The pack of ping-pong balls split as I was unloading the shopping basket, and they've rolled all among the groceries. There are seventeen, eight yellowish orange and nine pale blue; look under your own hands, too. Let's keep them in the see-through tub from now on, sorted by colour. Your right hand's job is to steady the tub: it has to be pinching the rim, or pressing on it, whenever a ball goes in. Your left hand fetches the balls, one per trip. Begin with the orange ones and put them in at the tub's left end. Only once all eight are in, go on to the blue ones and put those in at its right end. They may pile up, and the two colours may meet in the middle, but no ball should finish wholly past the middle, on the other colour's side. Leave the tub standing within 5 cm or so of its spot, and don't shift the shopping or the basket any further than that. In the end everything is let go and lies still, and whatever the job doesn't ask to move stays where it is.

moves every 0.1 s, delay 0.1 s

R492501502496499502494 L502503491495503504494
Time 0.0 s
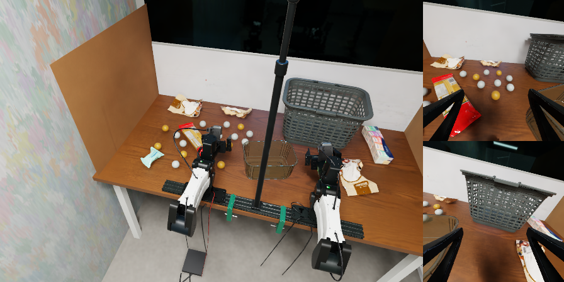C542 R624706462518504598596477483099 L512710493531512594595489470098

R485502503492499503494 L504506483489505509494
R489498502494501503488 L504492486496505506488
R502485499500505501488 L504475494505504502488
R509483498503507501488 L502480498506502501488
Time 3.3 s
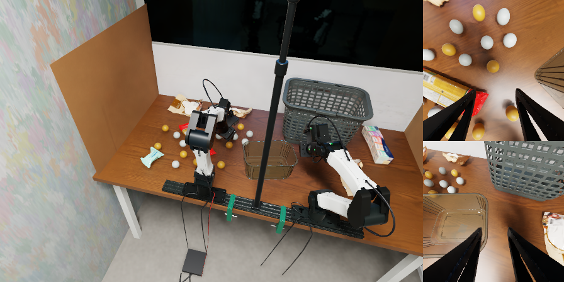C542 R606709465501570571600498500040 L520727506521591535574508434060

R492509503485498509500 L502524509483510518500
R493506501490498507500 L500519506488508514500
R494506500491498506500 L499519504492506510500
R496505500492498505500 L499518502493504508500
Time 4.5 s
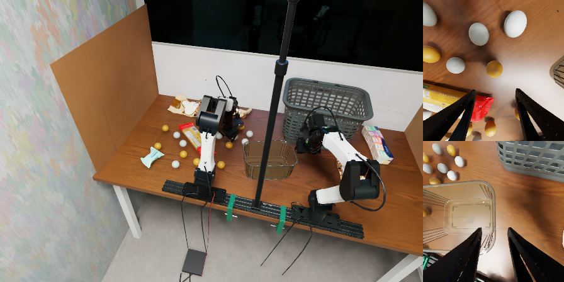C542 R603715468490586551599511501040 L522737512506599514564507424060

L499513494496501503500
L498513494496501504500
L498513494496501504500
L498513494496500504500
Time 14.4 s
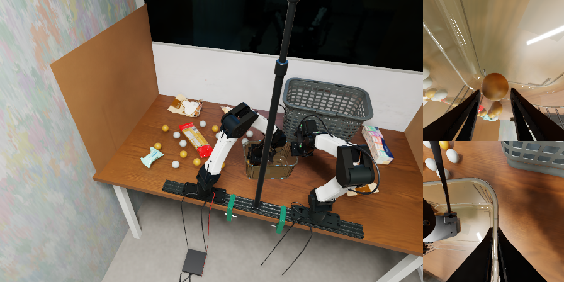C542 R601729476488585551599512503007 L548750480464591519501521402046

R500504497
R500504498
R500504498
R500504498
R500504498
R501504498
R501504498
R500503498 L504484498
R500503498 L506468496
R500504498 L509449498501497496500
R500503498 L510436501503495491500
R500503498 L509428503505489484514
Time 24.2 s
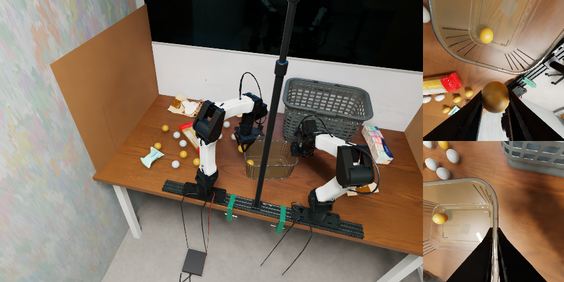C542 R601729476488585551599512503007 L537715470490599490534494406034

R501503498 L540508499491512500500
R500503498 L530519498490513501500
R500503498 L522526497489514501500
R500503498 L514531498489515501500
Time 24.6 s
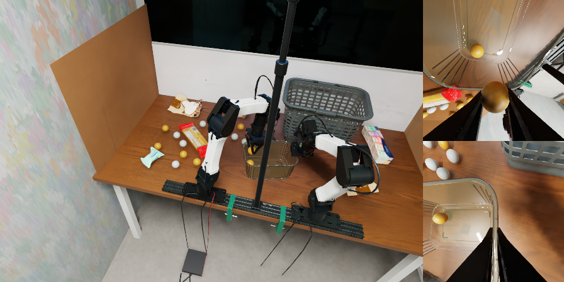C542 R601729476488585551599512503007 L547720470483597482524486404034

R500503498 L510533499489515500500
R500503498 L506534497489515500500
R500503498 L502535495490514501500
R501503498 L500524495492510500500
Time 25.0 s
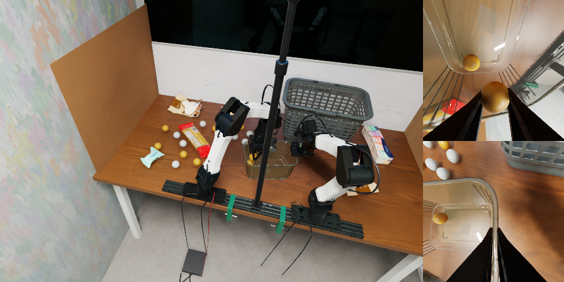C542 R601729476488585551599512503007 L550732470477594475513478403034

R501503498 L499520494493508500500
R500503498 L500518494494506499500
R500503498 L500517494495505499500
R500503498 L500516493495504500500
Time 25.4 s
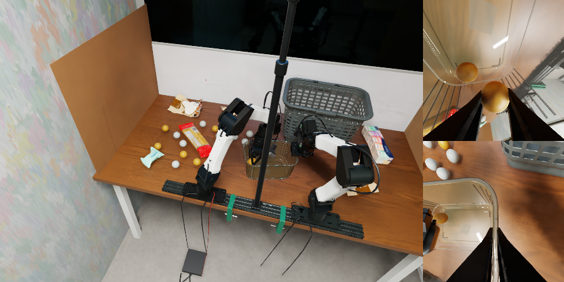C542 R601729476488585551599512503007 L549739469474593473507473404034

R500503498 L500514494496503499500
R500503498 L501513494496503499500
R501503498 L500510493496502500500
R500503498 L501509493497502499500
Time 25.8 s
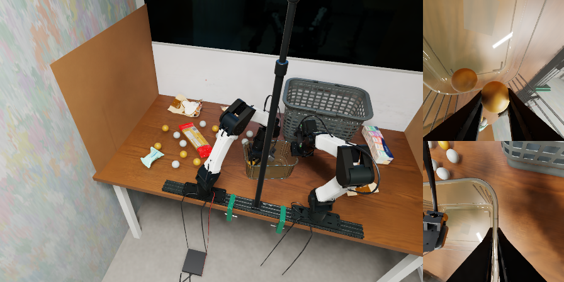C542 R601729476488585551599512503007 L549743469474593472505473404034

R500503498 L501509493497502499500
R500503498 L500509493497502499500
R500503498 L500508494497501499500
R500503498 L500506494497501500500
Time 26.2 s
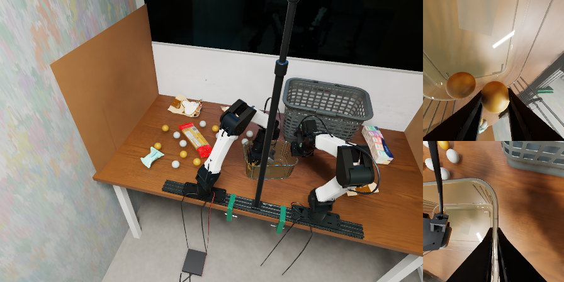C542 R601729476488585551599512503007 L548746468474592472504472404034

R501503498 L501504495497501499500
R500503498 L502503495497501499500
R500503498 L502502495497501499500
R500503498 L502502496497501499514
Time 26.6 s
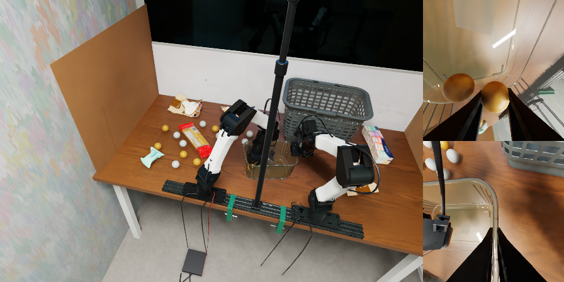C542 R601729476488585551599512503007 L548747468474592472504472404034

R501503498 L502502496497501499513
R500503498 L502502496498501499508
R500503498 L502501497
R500503498
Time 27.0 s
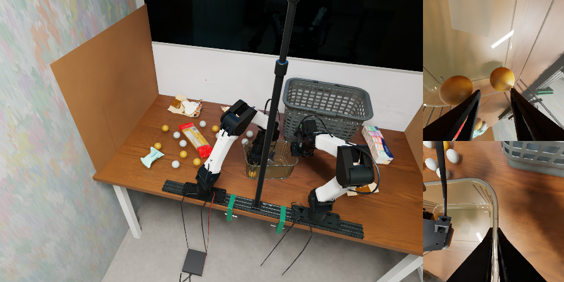C542 R601729476488585551599512503007 L549747467474592471504471405046

R500503498
R500503498
R500503498
R501503498
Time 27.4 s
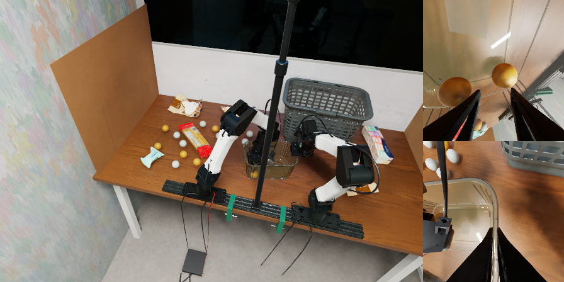C542 R601729476488585551599512503007 L549747467474592470503470405046

R501503498
R500503498
R500503498
R500503498
R500503498
R500503498
R500503498 L502484506
R501503498 L505467511
R501503498 L510448515504496498500
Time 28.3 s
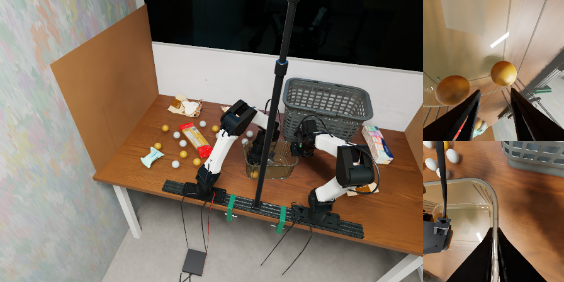C542 R601729476488585551599512503007 L548745466472591469504469405046

R500503498 L513438518508491496500
R500503498 L507440512512484495514
R500503498 L504442508516478493514
R500503498 L493447502518475494507
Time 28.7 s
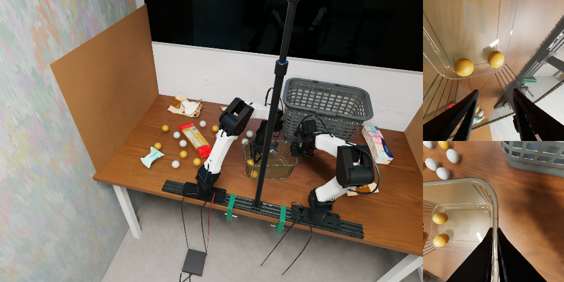C542 R601729476488585551599512503007 L551730468474592470510472405056

R500503498 L486452499517473495500
R500503498 L473464497517472497500
R501503498 L463476496515472499500
R501503498 L457487499515472499500
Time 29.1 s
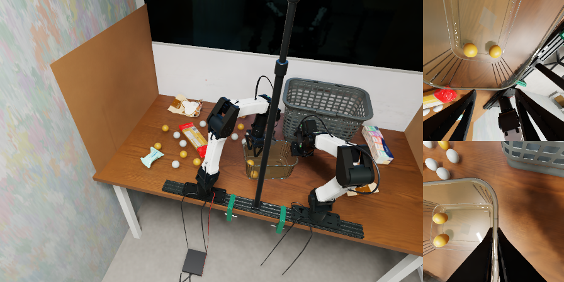C542 R601729476488585551599512503007 L546718466486597480530484406060

R500503498 L457493502516472498500
R500503498 L456497503516472498500
R500503498 L456500504516472499500
R500503498 L456502506516472499500
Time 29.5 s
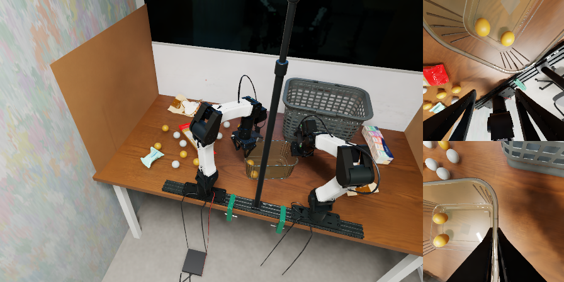C542 R601729476488585551599512503007 L533717464492599490553495415060

R500503498 L456504508516472499500
R500503498 L456505510516473499500
R501503498 L456506511515475499500
R501503498 L456508513513479500500
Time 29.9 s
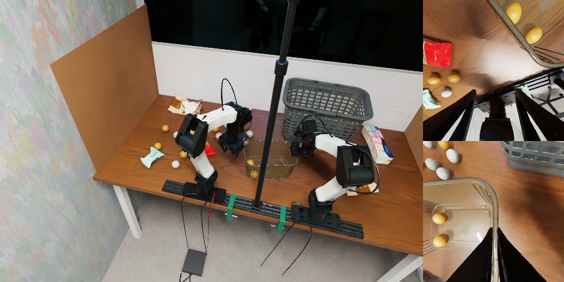C542 R601729476488585551599512503007 L520720465496600502573504432060

R500503498 L457508514510484500500
R500503498 L458510515507490501500
R500503498 L460511516505497502500
R500503498 L462512516504502502500
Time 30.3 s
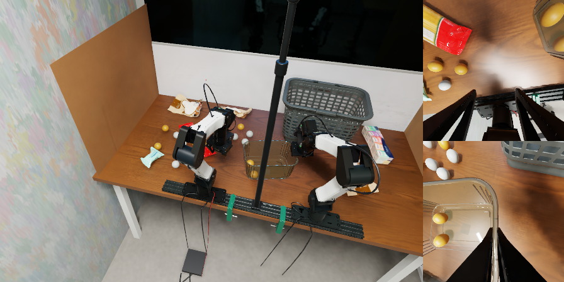C542 R601729476488585551599512503007 L507725470497600509586508449060

R500503498 L463512516503504502500
R501503498 L465513515502505502500
R501503498 L468513514501506501500
R500503498 L479510508500506501500
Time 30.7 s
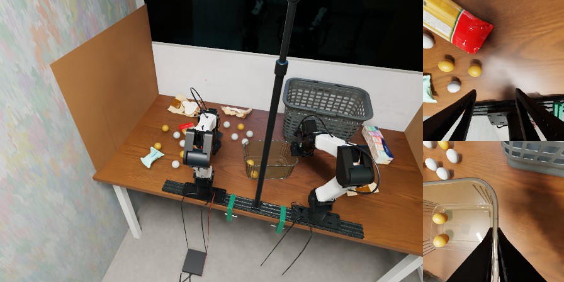C542 R601729476488585551599512503007 L495730476495599512587510451060

R500503498 L483508506500506500500
R500503498 L485508507500504500500
R500503498 L486507506
R500503498 L488507504
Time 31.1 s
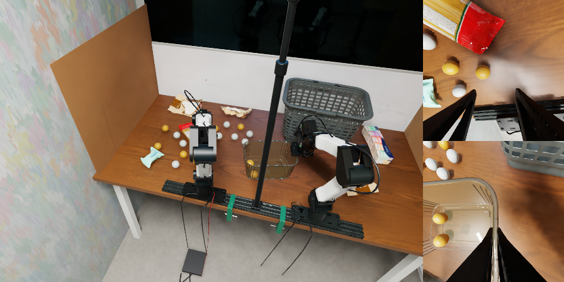C542 R601729476488585551599512503007 L489734479496599511585510448060

R500503498 L489506504
R500503498 L490506504
R500503498 L492504503
R501503498 L494504503
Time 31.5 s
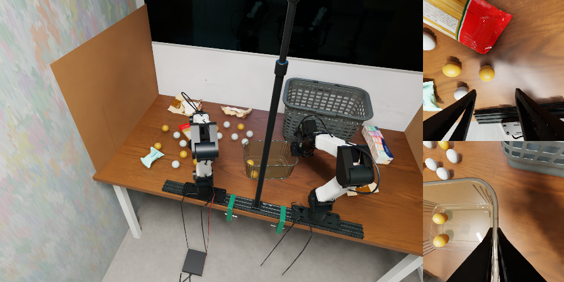C542 R601729476488585551599512503007 L486736480496599511584509447060

R501503498 L494504503
R500503498 L494505502
R500503498 L494505501
R500503498 L496503501
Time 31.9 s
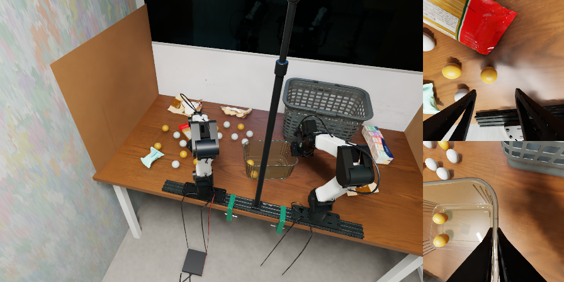C542 R601729476488585551599512503007 L484738481496599511584509446060

R500503498 L497501500
R500503498 L497499501
R500503498 L497498501
R500503498 L498498501
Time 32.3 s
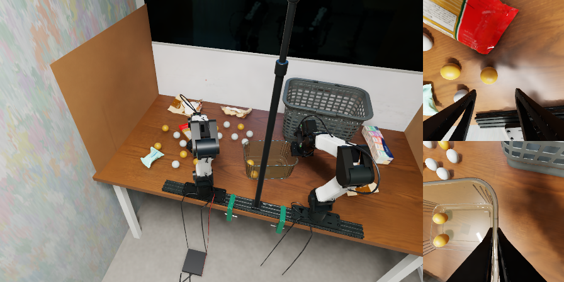C542 R601729476488585551599512503007 L484739481496599510584509446060

R500503498 L498498501
R501503498 L498498501
R501503498 L499498501
R500503498 L499498501
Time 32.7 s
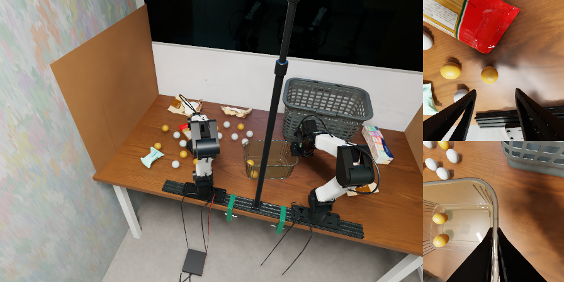C542 R601729476488585551599512503007 L483739481496599510584509447060

R500503498 L500498501
R500503498 L500498501
R500503498
R500503498
R500503498
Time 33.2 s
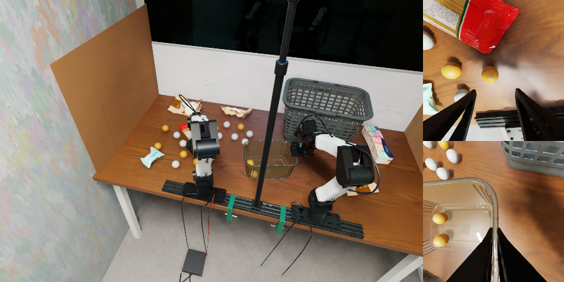C542 R601729476488585551599512503007 L483739481496599511584509447060

R500503498
R501503498 L496510503
R501503498 L492519506
R500503498 L493519501
R500503498 L495522496496501499500
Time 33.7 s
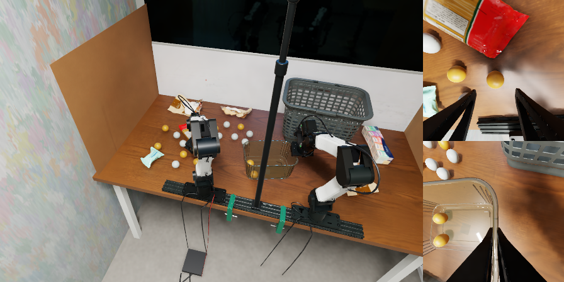C542 R601729476488585551599512503007 L482741484495599515585512448060

R500503498 L496521499497501500500
R500503498 L498519497497501499500
R500503498 L499517496496501499500
R500503498 L499516497497501499500
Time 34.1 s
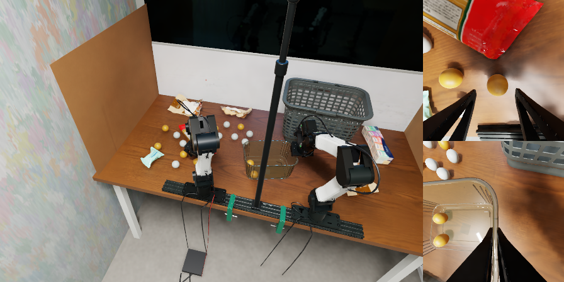C542 R601729476488585551599512503007 L480747484495599515585512448060

R500503498 L499516497497501500500
R501503498 L500513495496501499500
R501503498 L500512495496500499500
R500503498 L500512496
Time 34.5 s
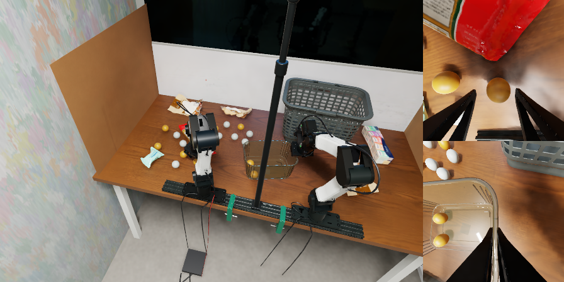C542 R601729476488585551599512503007 L480750485496599514584511447060

R500503498 L500513496
R500503498 L501513495
R500503498 L501510495
R500503498 L501507495
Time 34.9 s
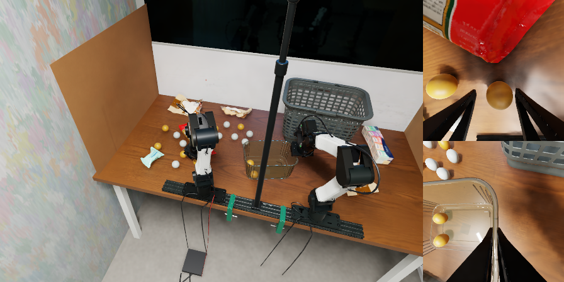C542 R601729476488585551599512503007 L480752485496599514584511447060

R500503498 L501505496
R500503498 L501505496
R500503498 L501505496498500500494
R501503498 L501506496498500500494
R501503498 L500505496498500500488
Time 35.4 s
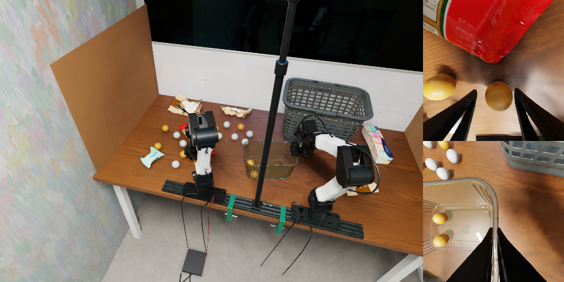C542 R601729476488585551599512503007 L480753485496599513584511447056

R500503498 L500503498498500500488
R500503498 L500501499499500500488
R500503498 L500500500500500500488
R500503498 L500500500500500500488
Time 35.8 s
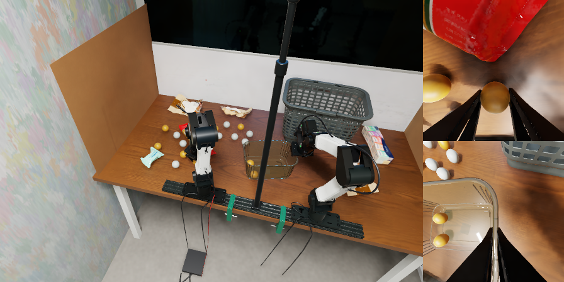C542 R601729476488585551599512503007 L480754484496599512584509447041

R501503498 L500500500500500500488
R500503498 L500500500500500500488
R500503498 L500500500500500500494
R500503498 L500500500500500500494
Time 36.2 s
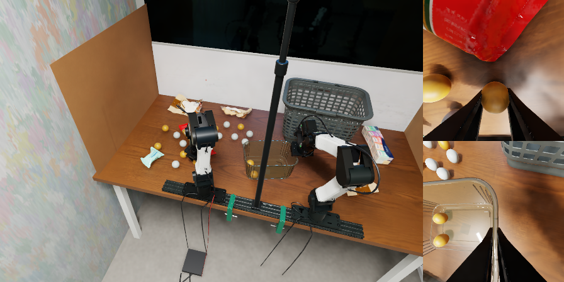C542 R601729476488585551599512503007 L480754484496599512584509447034

R500503498 L500500500500500500494
R500503498 L500500500500500500504
R501503498
R501503498
R500503498 L507483499
R500503498 L515467499
R500503498 L526449505503501501500
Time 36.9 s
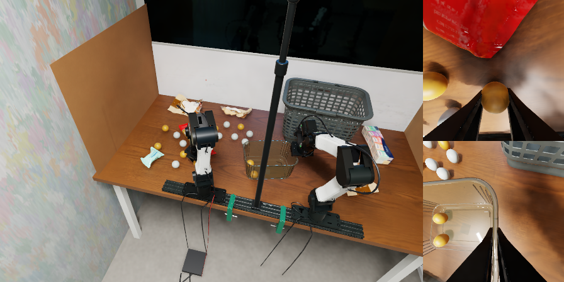C542 R601729476488585551599512503007 L481753481497600507584506446034

R500503498 L532438515508501502500
R500503498 L538444512507503502500
R500503498 L540451509505505502500
R500503498 L539462506503506501500
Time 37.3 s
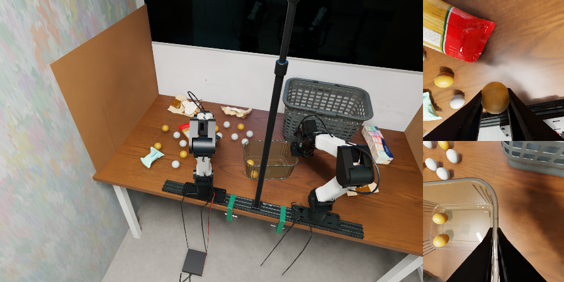C542 R601729476488585551599512503007 L494736480498600507578506438034

R500503498 L537467506503506501500
R501503498 L524477506503503501500
R501503498 L525480505503504501500
R500503498 L530480503501506501500
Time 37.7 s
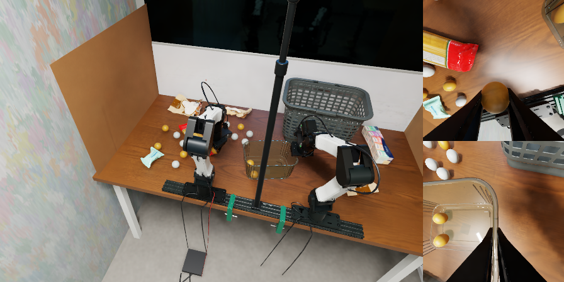C542 R601729476488585551599512503007 L505728480498600507571506430034

R500503498 L525483504502504501500
R500503498 L527483505502504500500
R500503498 L531482502501506501500
R500503498 L525484503501505500500
